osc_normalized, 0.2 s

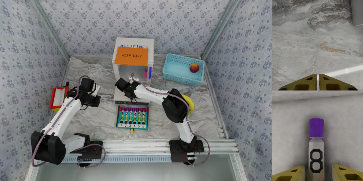R 342 16 91, 52 -7 -85, -14 -99 -1, 27. L 246 249 141, 33 -8 -94, -22 -98 0, 0. Camera -161 -1 978, 50 0 -86, -1 -100 0

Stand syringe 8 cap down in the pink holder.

[0.006, -0.007, -0.002, 0.000, 0.000, 0.000, 0.40, 0.000, 0.000, 0.000, 0.000, 0.000, 0.000, 1.00]
